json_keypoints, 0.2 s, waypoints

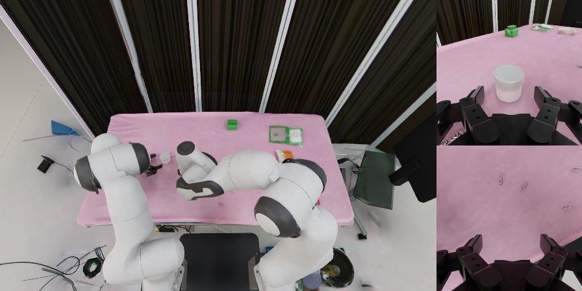R 359 127 130, 0 0 -100, -55 -83 0, 85. L 535 338 43, 54 -77 -34, -82 -57 0, 72. Camera -104 24 1199, 54 -2 -84, -1 -100 2
{"right": {"points": [359.0, 127.1, 250.4, 387.7, 170.3, 130.1, 329.7, 82.8, 130.7]}, "left": {"points": [470.3, 430.4, 83.8, 497.6, 311.6, 43.4, 572.5, 364.1, 43.0]}}

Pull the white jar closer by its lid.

{"right": {"points": [359.0, 126.9, 251.0, 387.7, 170.1, 130.7, 329.7, 82.7, 131.2]}, "left": {"points": [480.7, 414.8, 75.1, 510.2, 297.7, 34.4, 580.7, 347.0, 34.4]}}
